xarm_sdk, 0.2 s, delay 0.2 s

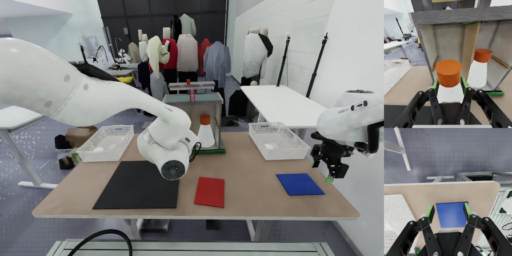R 412 -543 44, 0 0 -100, -100 -3 0, 75. L 573 51 147, 97 6 -22, 5 -100 -1, 61. Camera -102 -43 547, 88 4 -47, 3 -100 -4
right.set_servo_cartesian([411.5, -542.9, 44.1, 179.9, 0.0, -88.0])
right.set_gripper_position(787)
left.set_servo_cartesian([572.9, 51.3, 146.6, -178.2, -77.0, 1.4])
left.set_gripper_position(633)

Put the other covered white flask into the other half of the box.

right.set_servo_cartesian([411.4, -542.7, 44.1, 180.0, 0.0, -88.0])
right.set_gripper_position(789)
left.set_servo_cartesian([642.2, 52.6, 142.1, -179.8, -77.1, 2.8])
left.set_gripper_position(216)
